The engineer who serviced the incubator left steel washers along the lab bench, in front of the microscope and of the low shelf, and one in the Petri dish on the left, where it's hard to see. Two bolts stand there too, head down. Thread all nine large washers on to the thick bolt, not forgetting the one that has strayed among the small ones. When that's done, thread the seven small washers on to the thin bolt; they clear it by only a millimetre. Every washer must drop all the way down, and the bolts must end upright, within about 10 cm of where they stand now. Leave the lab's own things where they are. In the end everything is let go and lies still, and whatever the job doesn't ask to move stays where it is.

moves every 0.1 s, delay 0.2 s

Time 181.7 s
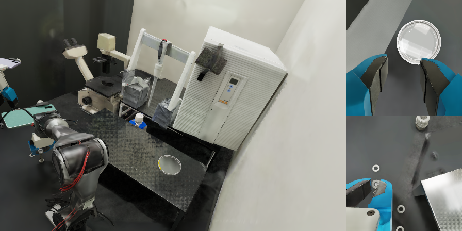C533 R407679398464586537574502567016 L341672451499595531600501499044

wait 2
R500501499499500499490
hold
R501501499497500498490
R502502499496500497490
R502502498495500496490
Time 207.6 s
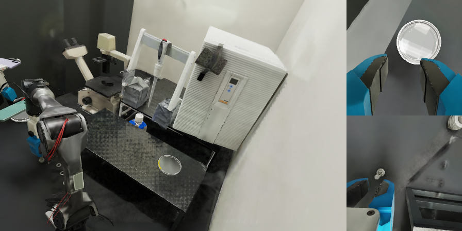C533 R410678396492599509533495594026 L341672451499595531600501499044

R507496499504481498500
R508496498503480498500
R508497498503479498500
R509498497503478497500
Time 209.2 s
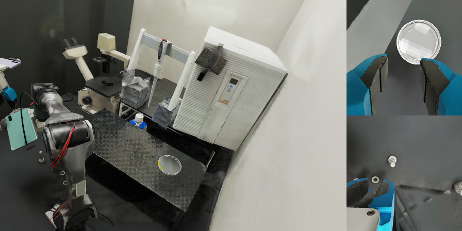C533 R419678395494599511437487577026 L341672451499595531600501499044

R511519501500484496500
R508516503500489497500
R505516504498494497500
R504516504497498497500
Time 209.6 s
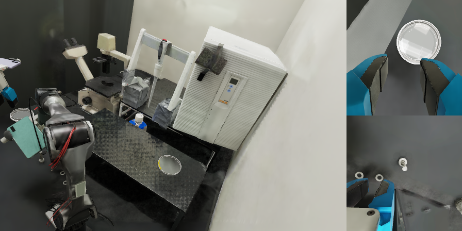C533 R422682394496599510424491564026 L341672451499595531600501499044

R503516504496500497500
R502512505497500498500
R500507505
R500506504498500499500
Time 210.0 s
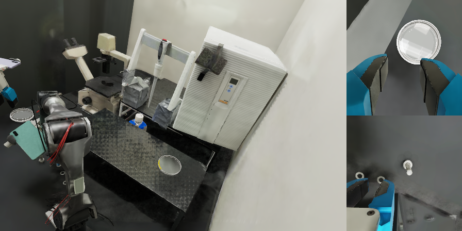C533 R423687394500600505421497562026 L341672451499595531600501499044

R500507503
R500508503498500499500
R501507502
R501504503
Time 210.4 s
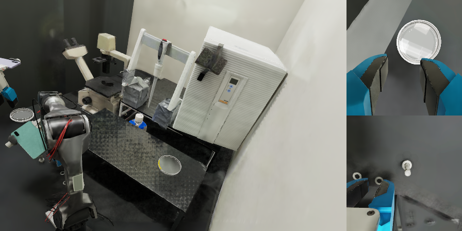C533 R423690395501600502421500561026 L341672451499595531600501499044

R500502503
R500501503
R500500503
R500500503
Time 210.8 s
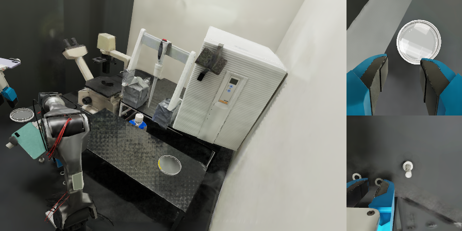C533 R424691395502600501421501561026 L341672451499595531600501499044

R500500503
R500500503
R499500502
R499500502
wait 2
R500502502499500499500
R500505503
R500507502
R500507502
R500506501
R501507500
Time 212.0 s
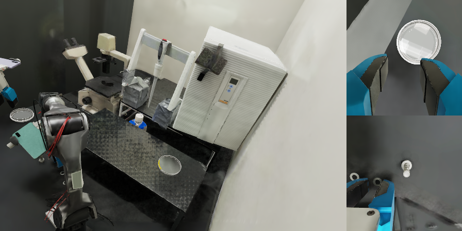C533 R423692396502600500421502562026 L341672451499595531600501499044

R502507499
R503508497
R504508496
R504507495
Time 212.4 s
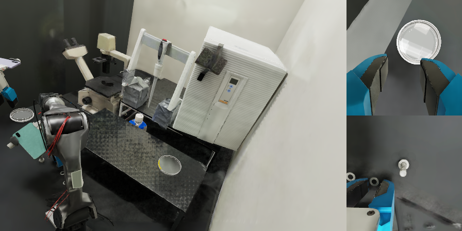C533 R422693397502600502421500562026 L341672451499595531600501499044

R503507495
R503507495
R503507495499500499494
R504507495499500499494
R503507495499500499491
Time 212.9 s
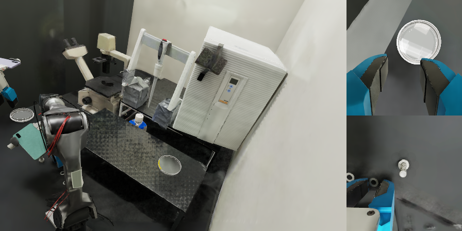C533 R422694397502600502421500562025 L341672451499595531600501499044

R503506496499500499494
R503506496
R503506496
R503506496
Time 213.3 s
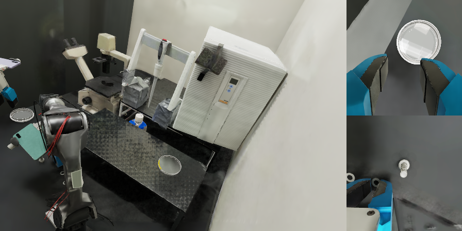C533 R423694397502600502421500562016 L341672451499595531600501499044

R503506496
R503506496499500499494
R503506496498500499494
R503506496498500499492
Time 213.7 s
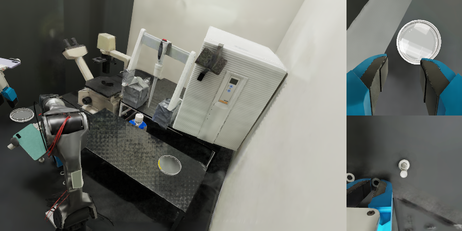C533 R423694397501600502421500562016 L341672451499595531600501499044

R503506495498500499494
R504507495
R505507494497500498500
R505506493497500498500
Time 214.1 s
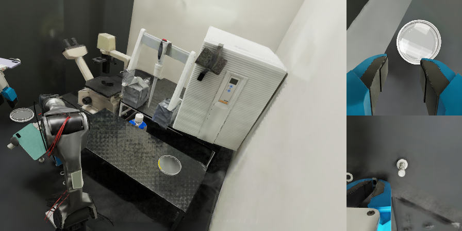C533 R422694398501600503421499562008 L341672451499595531600501499044

R504505495
R503504495
R503504495
R503502495
R503499495
R503500495
R503500495
R503500495
R503500495
R503500495
R503500495
R503500496
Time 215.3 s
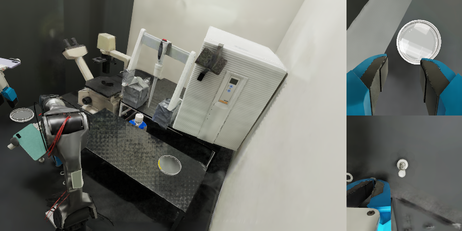C533 R422694397501600503421499562005 L341672451499595531600501499044

R503500496
R502500497
R501500498
hold
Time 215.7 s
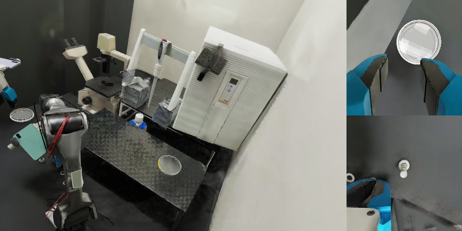C533 R423694397502600501421501562005 L341672451499595531600501499044

hold
R501497500
R501495499
R501487497502500501500
R500480496504500502500
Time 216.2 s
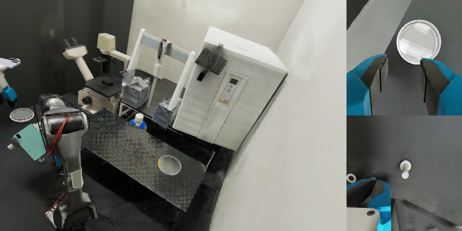C533 R423694396502600500421501562005 L341672451499595531600501499044

R497474498506504504500
R492469503508508506500
R489472506508515507500
R489477507508520508500
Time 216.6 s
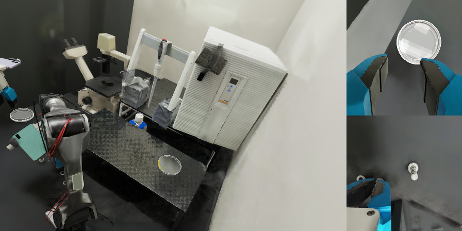C533 R425690393502600500423501564005 L341672451499595531600501499044

R489480508507522508500
R487482509507523509500
R484482511508523510500
R483483512508524510500
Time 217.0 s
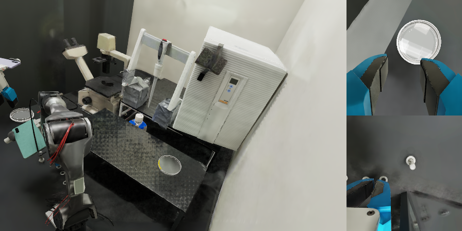C533 R425686392500600502437498578005 L341672451499595531600501499044

R483483512508524511500
R484483512507523511500
R484483512507523511500
R484483512507523512500
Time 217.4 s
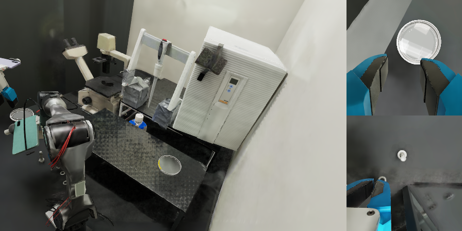C533 R424684392496600507462492592005 L341672451499595531600501499044

R484483512507523512500
R484483512508522513500
R483483513507522513500
R483483513507522514500
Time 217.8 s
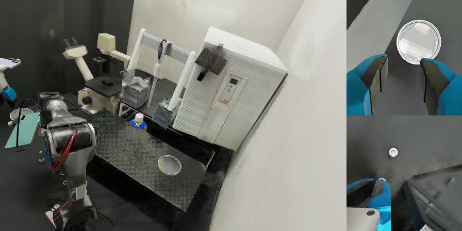C533 R423683392491599511487488598005 L341672451499595531600501499044

R483483512507522514500
R483482512507523514500
R483482512506523515500
R483482513506522515500
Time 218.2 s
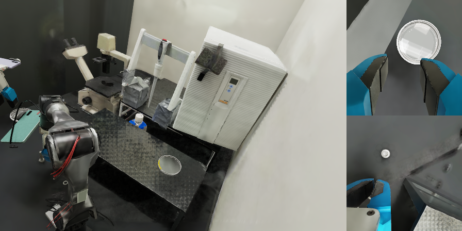C533 R421682392485598516513486598005 L341672451499595531600501499044

R483482513506522515500
R483482513506522515500
R483482513506522515500
R484482513506521515500
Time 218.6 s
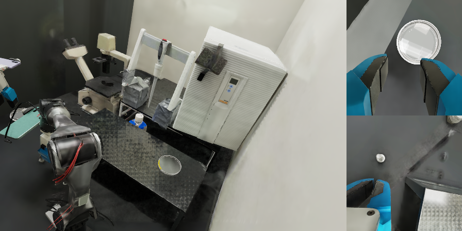C533 R419681392480596520535488593005 L341672451499595531600501499044

R485482514506520515500
R485482514506519515500
R484482513506517515500
R484482512506515514500
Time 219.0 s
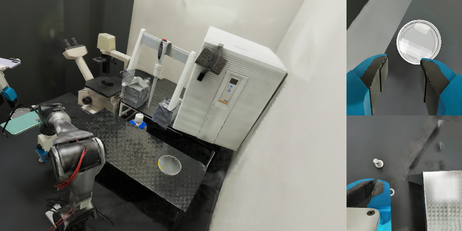C533 R417680392475594525557494582005 L341672451499595531600501499044

R485482512506512512500
R485482512506510511500
R487482512506507509500
R487483512506505508500
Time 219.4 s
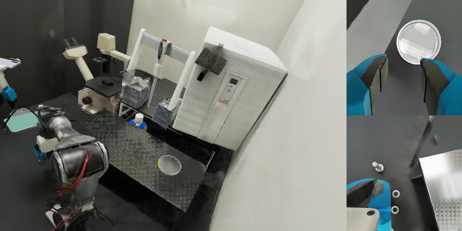C533 R416680391471591529570500571005 L341672451499595531600501499044

R489483512506503507500
R489483512506502506500
R490482512507501505500
R490482513507500505500
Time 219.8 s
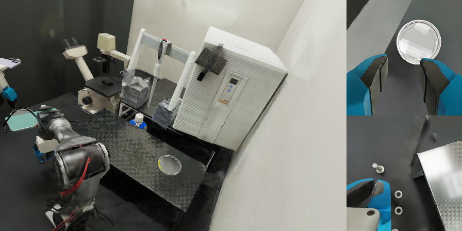C533 R415680391470591530575503567005 L341672451499595531600501499044

R490482513507500505500
R490482513507499505500
R492485510505500504500
R495490507504500502500
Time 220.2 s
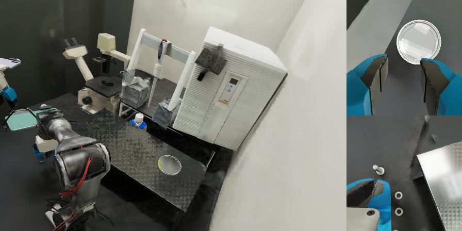C533 R414679392469589532575503566005 L341672451499595531600501499044

R497494504
R498496503
R499497502
R499498501
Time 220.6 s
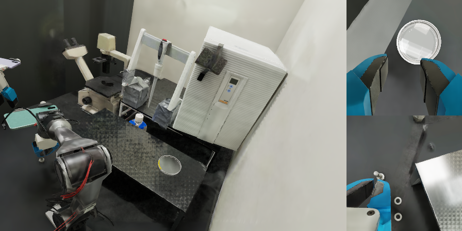C533 R413677394467587535575502566005 L341672451499595531600501499044

hold
R500498500500499500500
R501497500500498499500
R504498499500495497500
R506501497500492495500
R510504495499488492500
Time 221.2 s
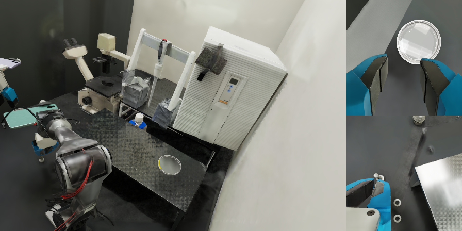C533 R412675395466587536574501567005 L341672451499595531600501499044

R511507493499486490500
R511509493499483488500
R511511493498481487500
R511512493498480486500
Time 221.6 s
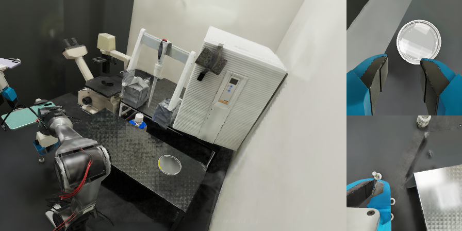C533 R414674395468588534564494576005 L341672451499595531600501499044

R511512492498479486500
R511513492497479486500
R511513492497479487500
R510513492497478487508
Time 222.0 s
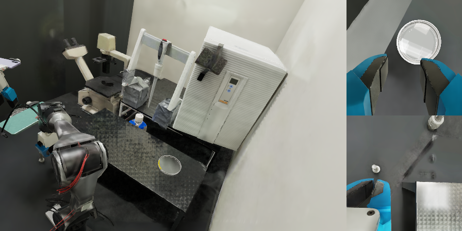C533 R417676395475592528542484589005 L341672451499595531600501499044

R509513492496478488508
R509513493496478488509
R509513493496478488505
R509513492495477488506
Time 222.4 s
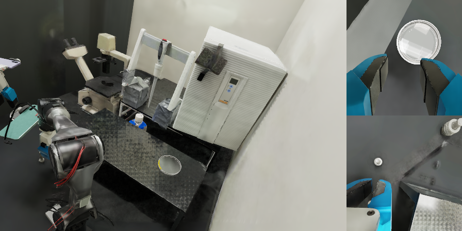C533 R419678395480595523521481596013 L341672451499595531600501499044

R510513492495477489500
R510513492495477489506
R510513492494477490500
R509514493494477490500
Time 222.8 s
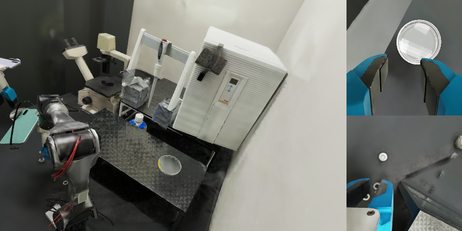C533 R420680395487598517491482598022 L341672451499595531600501499044

R509514493494477490500
R508514493493477491500
R509514493493477491500
R509515494493477491500
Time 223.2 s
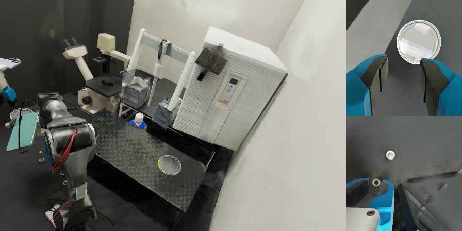C533 R422683394493599511466487593024 L341672451499595531600501499044

R509515494493478492500
R508512494494484494500
R508511494494486495500
R507511495494487495500
